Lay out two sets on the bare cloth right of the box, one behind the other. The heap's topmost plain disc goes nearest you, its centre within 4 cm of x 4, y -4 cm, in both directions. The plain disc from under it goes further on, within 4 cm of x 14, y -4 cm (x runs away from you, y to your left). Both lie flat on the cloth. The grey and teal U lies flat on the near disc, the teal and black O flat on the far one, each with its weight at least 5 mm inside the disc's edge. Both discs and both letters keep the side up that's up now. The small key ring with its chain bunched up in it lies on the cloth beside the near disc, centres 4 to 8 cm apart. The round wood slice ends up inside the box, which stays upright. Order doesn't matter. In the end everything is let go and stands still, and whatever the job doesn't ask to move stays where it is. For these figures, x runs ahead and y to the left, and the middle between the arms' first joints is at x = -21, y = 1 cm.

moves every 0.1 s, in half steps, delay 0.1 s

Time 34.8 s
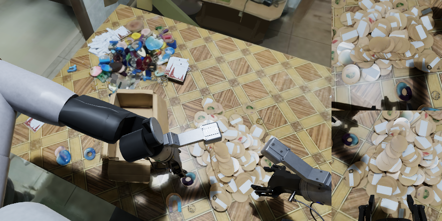C561 R572664284468590530568500573062e593601184 L513667299536593507522499403062e413594314

L413428585502482495500
L399450583501476497500
L392464580499474498500
L386480576500474500500
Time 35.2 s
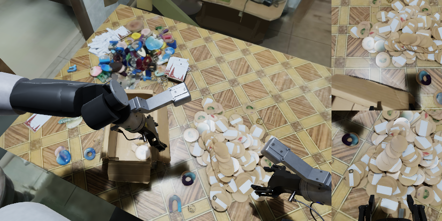C561 R572664284468590530568500573062e593601184 L495655315537592512535498406068e391590307

L382488576500472500500e407502440
L381494574498470501500e416504437
L379496575499470503500
L380502573499468503500
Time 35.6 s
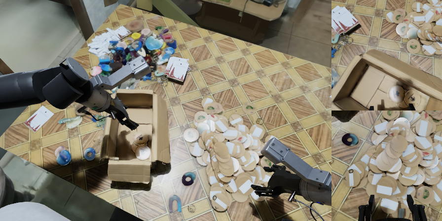C561 R572664284468590530568500573062e593601184 L471653330533593518553498415068e373592296

L380508568498466501500
L379526562496462502500
L378540556495460503500
L379560544494454505500
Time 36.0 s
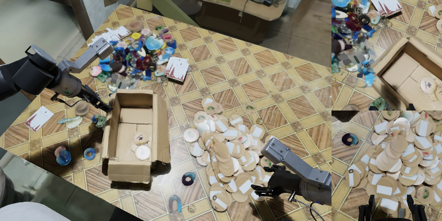C561 R572664284468590530568500573062e593601184 L447656344526593524572498430068e363596285

L384572537494450505500
L397586519492452506500
L407592511490452507500
L433576501491464505500
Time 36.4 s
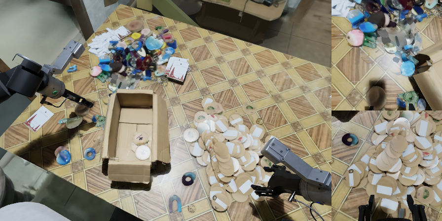C561 R572664284468590530568500573062e593601184 L425670351513595528591499459068e358600279

L453558497493474504500
L479530497496488502500
L494512496
hold
